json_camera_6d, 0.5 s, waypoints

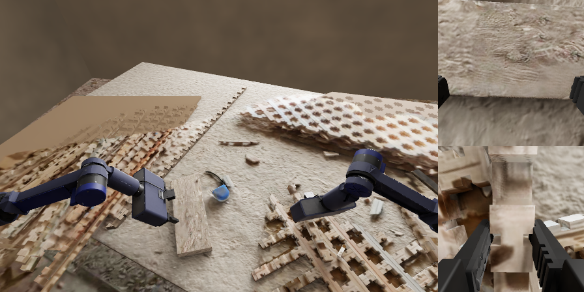R 290 227 689, -2 49 87, 98 -14 10, 24. L -148 201 674, 49 53 69, 27 67 -70, 82. Base. Camera 691, -3 -72 -69
{"right": {"position": [0.290, 0.227, 0.689], "rotation": [-0.175, -0.858, 0.483, 0.984, -0.142, 0.104], "gripper": 0.024}, "left": {"position": [-0.148, 0.201, 0.674], "rotation": [0.831, -0.524, -0.185, 0.266, 0.667, -0.696], "gripper": 0.082}, "base": [0.000, 0.000, 0.000]}

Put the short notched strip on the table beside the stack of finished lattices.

{"right": {"position": [0.300, 0.164, 0.672], "rotation": [-0.178, -0.857, 0.483, 0.984, -0.144, 0.108], "gripper": 0.000}, "left": {"position": [-0.148, 0.201, 0.674], "rotation": [0.831, -0.524, -0.185, 0.266, 0.667, -0.696], "gripper": 0.082}, "base": [0.000, 0.000, 0.000]}
